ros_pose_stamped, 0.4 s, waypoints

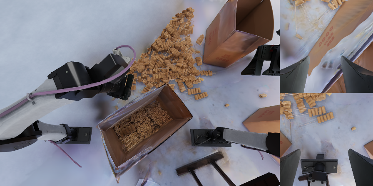R 274 -457 416, 46 2 -89, 0 -100 -2, 87. L 200 85 350, 34 -32 -88, -36 -91 19, 56. Camera 53 6 830, 28 1 -96, 2 -100 -1
right_pose: {position: {x: 0.2740, y: -0.4572, z: 0.4161}, orientation: {x: -0.972, y: 0.003, z: -0.236, w: 0.011}}
right_gripper: {position: 0.0870}
left_pose: {position: {x: 0.2001, y: 0.0847, z: 0.3497}, orientation: {x: 0.957, y: -0.160, z: 0.200, w: 0.135}}
left_gripper: {position: 0.0562}

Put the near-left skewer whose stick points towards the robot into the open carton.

right_pose: {position: {x: 0.2739, y: -0.4571, z: 0.4162}, orientation: {x: -0.972, y: 0.003, z: -0.236, w: 0.011}}
left_pose: {position: {x: 0.2837, y: 0.1043, z: 0.2285}, orientation: {x: 0.974, y: -0.032, z: 0.185, w: 0.124}}
left_gripper: {position: 0.0560}
